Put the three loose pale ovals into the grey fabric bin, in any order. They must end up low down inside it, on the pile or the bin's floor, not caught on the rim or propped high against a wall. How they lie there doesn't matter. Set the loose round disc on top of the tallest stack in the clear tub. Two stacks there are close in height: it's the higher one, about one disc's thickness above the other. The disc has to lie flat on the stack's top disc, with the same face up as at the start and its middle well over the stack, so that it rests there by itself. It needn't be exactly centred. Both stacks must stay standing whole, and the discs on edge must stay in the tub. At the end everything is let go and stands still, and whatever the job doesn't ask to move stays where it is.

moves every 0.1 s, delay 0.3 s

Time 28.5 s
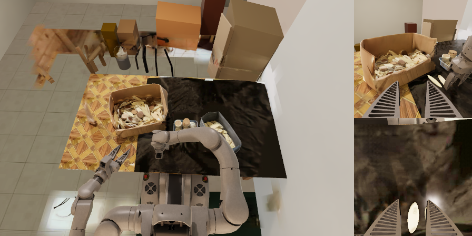C563 R475834361501599516400500508058e548711327 L418791347534544583593501462059e392733192

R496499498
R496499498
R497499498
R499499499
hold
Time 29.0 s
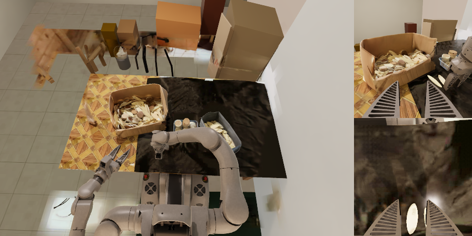C563 R474834360501599516400500508058e548711327 L418791347534544583593501462059e392733192

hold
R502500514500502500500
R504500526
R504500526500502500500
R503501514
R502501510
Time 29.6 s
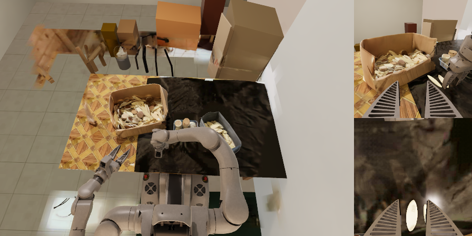C563 R474833364501599516400499510058e548712327 L418791347534544583593501462059e392733192

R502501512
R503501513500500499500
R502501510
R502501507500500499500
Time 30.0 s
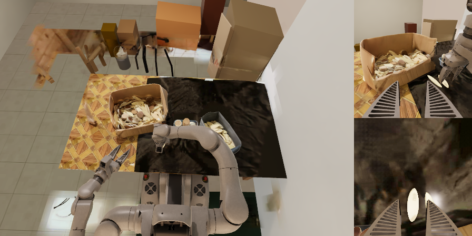C563 R476833371501599516401499512058e547714326 L418791347534544583593501462059e392733192

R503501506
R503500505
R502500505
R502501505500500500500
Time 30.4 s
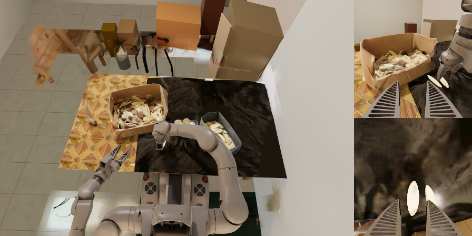C563 R476833375501599517401499513058e545715326 L418791347534544583593501462059e392733192

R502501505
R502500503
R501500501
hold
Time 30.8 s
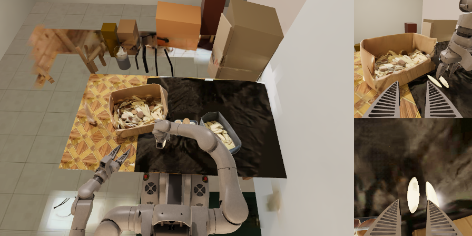C563 R477833378501599516401499513058e545716326 L418791347534544583593501462059e392733192

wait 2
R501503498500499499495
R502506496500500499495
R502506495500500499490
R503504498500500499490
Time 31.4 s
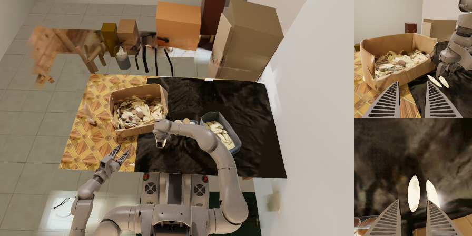C563 R477833378501599516401499513058e545716326 L418791347534544583593501462059e392733192

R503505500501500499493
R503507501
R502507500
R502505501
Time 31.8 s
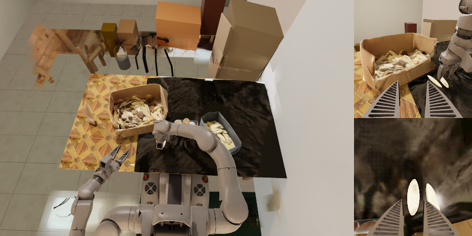C563 R476835377502599516401500513044e545717326 L418791347534544583593501462059e392733192

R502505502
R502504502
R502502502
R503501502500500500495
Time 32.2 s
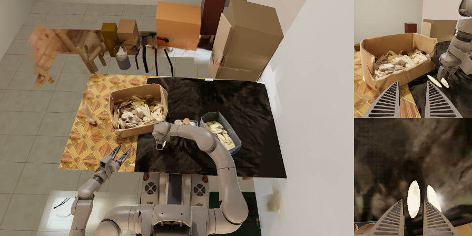C563 R477837376502599516401500513043e544718325 L418791347534544583593501462059e392733192

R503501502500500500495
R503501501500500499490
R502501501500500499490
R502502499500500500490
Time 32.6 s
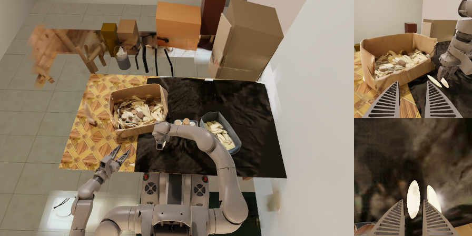C563 R476837376502599516401500513039e544719325 L418791347534544583593501462059e392733192

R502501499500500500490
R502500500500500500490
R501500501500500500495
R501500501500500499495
